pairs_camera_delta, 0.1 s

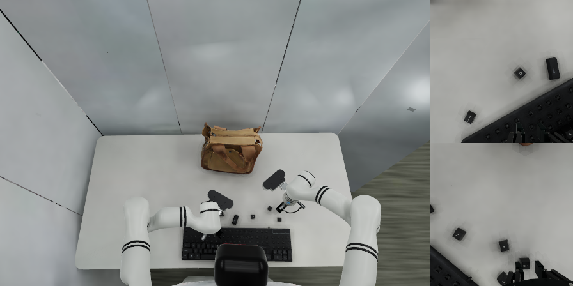R 285 270 1213, 1 43 90, 75 -60 28, 25. L -10 357 1154, 2 44 90, 86 45 -23, 25. Camera 1246, -1 -43 -90

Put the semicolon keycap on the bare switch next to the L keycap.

R: position x=+0 y=+0 z=+0 grip=+1 | L: position x=-32 y=-17 z=+9 rotation rx=-0.3 ry=-9.8 rz=-20.3 grip=+1
